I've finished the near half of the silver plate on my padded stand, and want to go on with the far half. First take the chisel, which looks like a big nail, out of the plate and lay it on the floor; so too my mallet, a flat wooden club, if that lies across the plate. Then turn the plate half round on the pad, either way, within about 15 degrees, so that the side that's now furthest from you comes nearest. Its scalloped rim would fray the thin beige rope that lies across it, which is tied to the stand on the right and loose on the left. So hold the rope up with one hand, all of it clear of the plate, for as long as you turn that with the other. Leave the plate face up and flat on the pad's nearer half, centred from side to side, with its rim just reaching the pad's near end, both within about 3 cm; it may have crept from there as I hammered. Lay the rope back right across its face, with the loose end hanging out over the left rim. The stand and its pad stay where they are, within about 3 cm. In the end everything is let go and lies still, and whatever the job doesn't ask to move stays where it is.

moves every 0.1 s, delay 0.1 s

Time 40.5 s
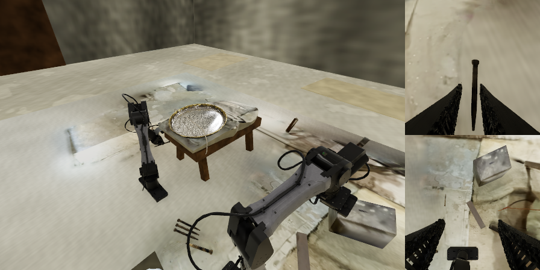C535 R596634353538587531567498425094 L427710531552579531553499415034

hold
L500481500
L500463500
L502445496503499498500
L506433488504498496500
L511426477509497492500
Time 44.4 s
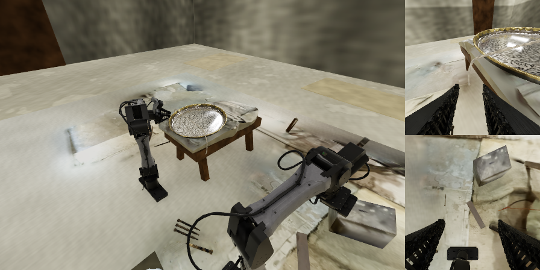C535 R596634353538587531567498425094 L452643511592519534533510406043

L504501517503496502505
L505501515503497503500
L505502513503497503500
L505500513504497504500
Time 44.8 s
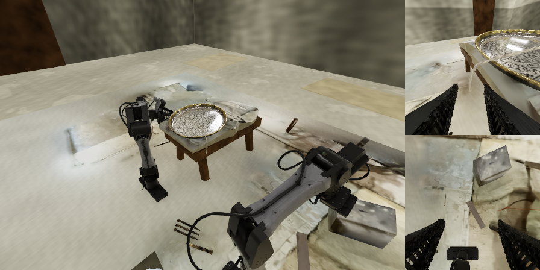C535 R596634353538587531567498425094 L454643513592518534533509406047

L503501512504496504500
L502502511504496504500
L500501510504496504500
L499501510504496504500
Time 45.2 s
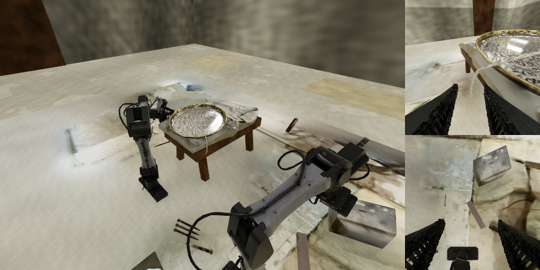C535 R596634353538587531567498425094 L456643514592518534533508406047

L499502509504496504500
L498502508504496504500
L499502508504497504500
L498501508504497504460
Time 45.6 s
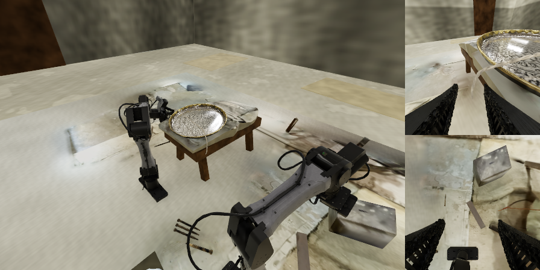C535 R596634353538587531567498425094 L457643515592518534533508406047

L498501508504497504460
L497501508504497504472
L497501508504497504495
L498501507504497503500
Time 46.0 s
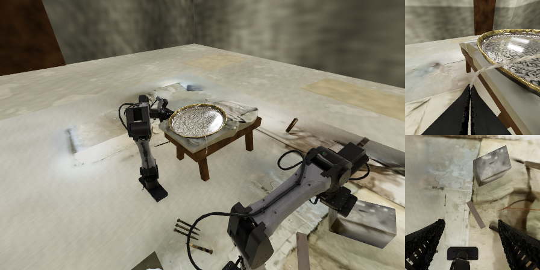C535 R596634353538587531567498425094 L457644515592519535534509406003

L498500506504498502500
L499500503503499501500
hold
hold
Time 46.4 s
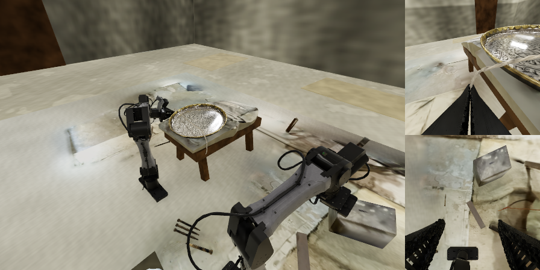C535 R596634353538587531567498425094 L456643517591520537535513407003

hold
hold
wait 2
R501496514503496497500 L500485499502500500498
R503492528506493494500 L501470499504500501498
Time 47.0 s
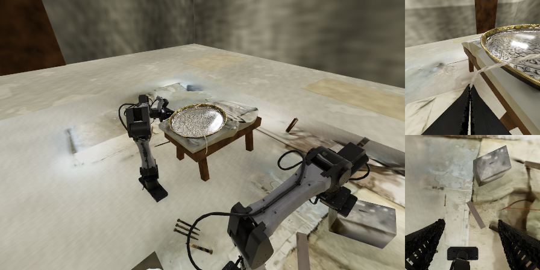C535 R596634353538587531567498425094 L456643517591520537535513407003

R505489538509491491500 L501458499505500501498
R504486545512490490500 L501448499506500501498
R504485547514490491500 L502448496504500501498
R502483547514490491500 L503453495502500500498
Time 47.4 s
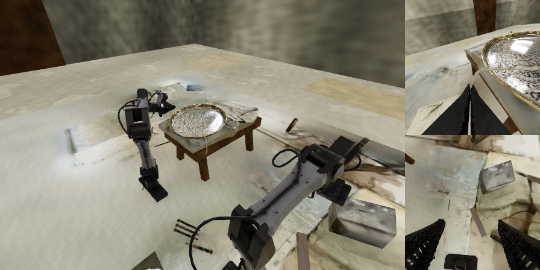C535 R595631364540582541575497434094 L456630517590518540535523409003

R498481547515490492500 L504455492501500500498
R495481548516490492500 L505456490502500500498
R494481548516490493500 L506457488502500500498
R492479546516490493500 L508457484503500500498
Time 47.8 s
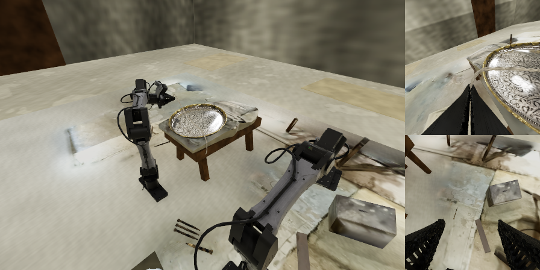C535 R593627377540573555582497443094 L457616515590516540534530411003

R489476545517489493500 L510458480504500501498
R487476545517489494500 L511458478505500501498
R490481534514492496500 L508469484
R488478532514492496500 L509471483503499501498
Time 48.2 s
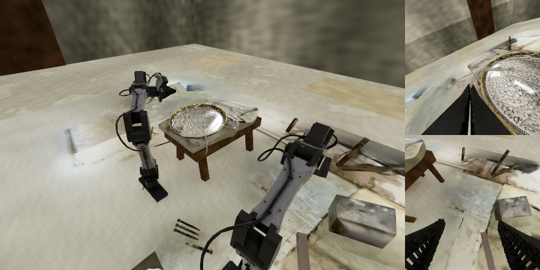C535 R589622389538564567588498452094 L461603509591513540533539414003

R485478533515491496500 L510473481503498501498
R479476539516489496500 L512468477504498501498
R484480531513491497500 L509472481504498501498
R482476529514491497500 L509470480505498501498
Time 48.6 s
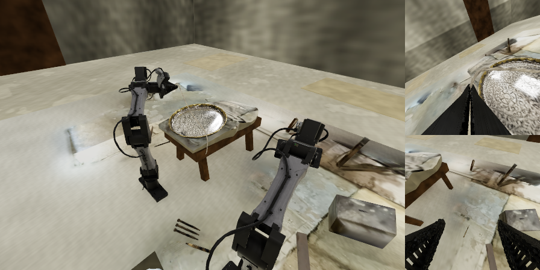C535 R584618398533556576592500461094 L465594502591511540532545416003

R480475529515491497500 L510472481505498501498
R474474534516489497500 L512469478506498501498
R479478527514491498500 L508475483504497501498
R478476525515491498500 L509474481505497501498
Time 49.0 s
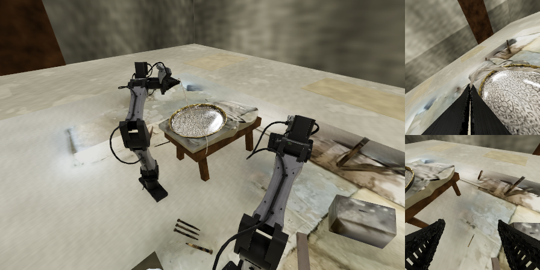C535 R577614405527548584595500470094 L469586495591509540530552420003

R475474526516490499500 L511475480504496502498
R467471529517487499500 L515473477505496502498
R475473522514490499500 L509480484503496501498
R473472520515490499500 L508482484503495501498
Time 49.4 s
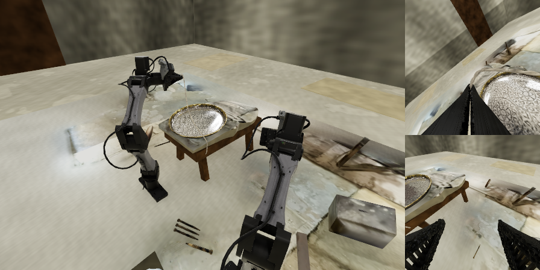C535 R570610411520540590598502478094 L474578488592507538528559424003

R470472520515490499500 L510483485503494501498
R463470522517487499500 L515480481504495502498
R459469521518486500500 L515478477505494502498
R459467518518486500500 L514479477506493502498
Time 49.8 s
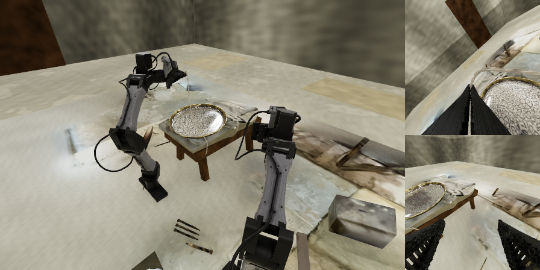C535 R561605417510530595599502489094 L480572479593505537526564427003

R458465516518486501500 L514482480507492502498
R457463512519486501495 L512485485507490503498
R457464510518486501495 L511486490507489503498
R456467508518486502500 L509486494507488503498
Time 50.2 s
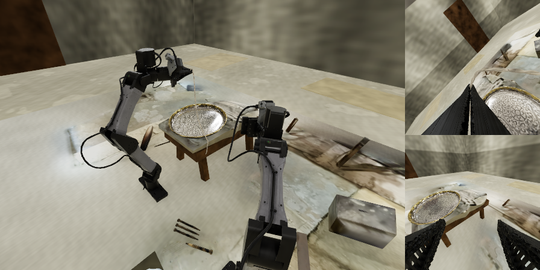C535 R547598422495517598600502504090 L488564464595501533523570432003

R455465505518486502500 L511488499506487504498
R455466502518486503500 L511489500507487504498
R455464499518486503500 L515492503507486505498
R455464496518485503500 L510499512505486505498
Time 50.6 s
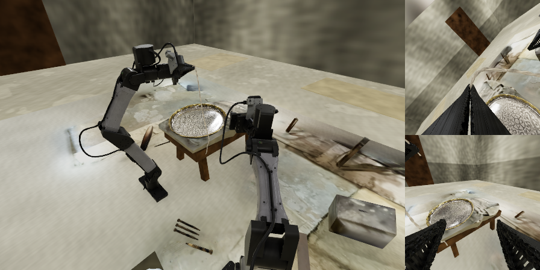C535 R533591424482504598598502518090 L492558455595498532523574437003

R455464494518485503500 L504501519503486504498
R456465493517485504500 L498502522502487503498
R456466495516486504500 L499500517502491502498
R456467498515486504500 L498497512503493501498
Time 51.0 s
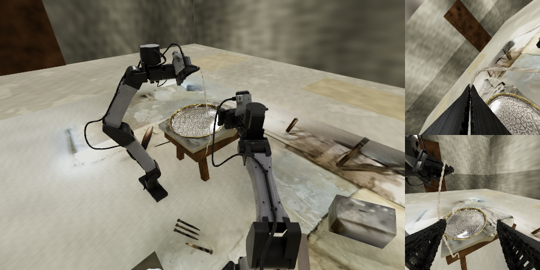C535 R520583423468491594595501532090 L494560457593501538524575438003

R459470502514487504500 L499497511503494501498
R470474504511490504500 L500497509502495501498
R479473507509494504500 L501499506501497501498
R484471508509496503500 L501500503
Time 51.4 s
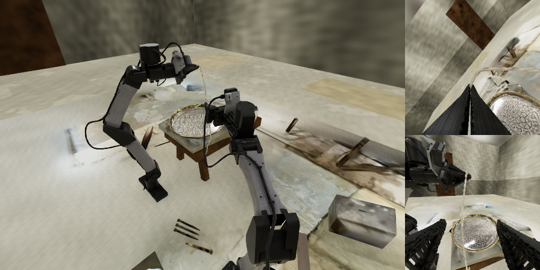C535 R509581425459485590591501541090 L494558459591500542527577442003

R486472509508497503500 L501502501
R488478510507498503500
R491483510505499502500
R493483508505500502500
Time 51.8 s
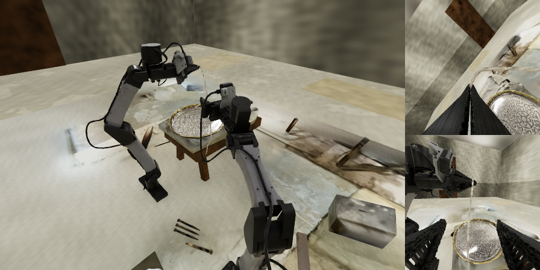C535 R505578429456482588590500544090 L494559460590502543526577442003

R494482506505500502500
R495483506505500502500
R495485507504501502500
R496487507504501502500
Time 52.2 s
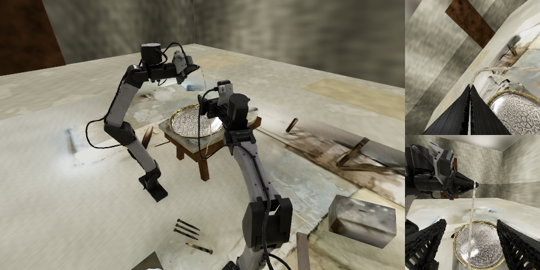C535 R504576431455481587589499545090 L494559460590502543526577442003

R497488505504501502500
R500489503503502502500
R501488501504502502500
R501488501504502502500
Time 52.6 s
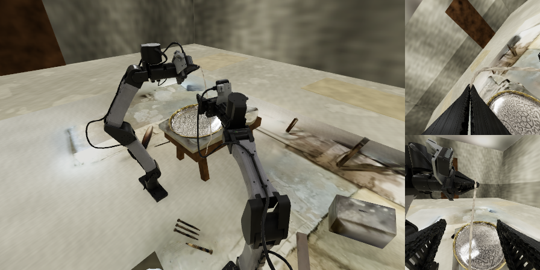C535 R503576432455481587589499546090 L494559460590502543526577442003

R501488501504502502500
R501488501504502502500
R501489501503501502500
R500492500503501502500
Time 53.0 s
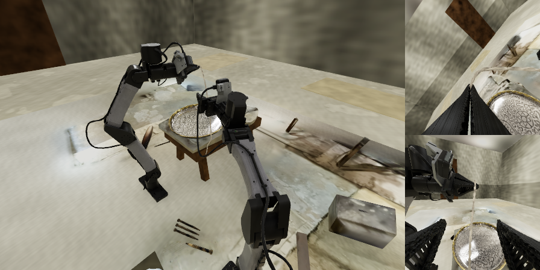C535 R503574432456480587589499545090 L494559460590502543526577442003

R500495500
hold
hold
R500503501
